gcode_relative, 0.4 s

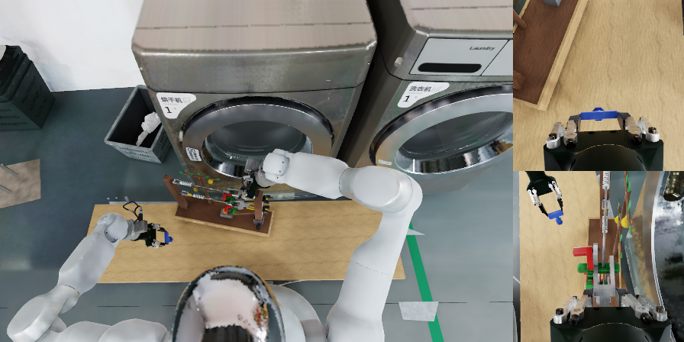R 509 31 427, 8 46 -88, 98 -19 -1, 30. L 414 371 200, 12 -36 -93, -99 -12 -8, 52. Camera 41 -41 1491, 47 1 -88, -3 -100 -2

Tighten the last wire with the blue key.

T1 G91 G1 X0.0 Y0.0 Z0.0 A0.0 B0.0 C0.0 S0.0
T2 G91 G1 X7.3 Y-42.3 Z32.9 A-10.6 B-7.4 C9.2 S10.7
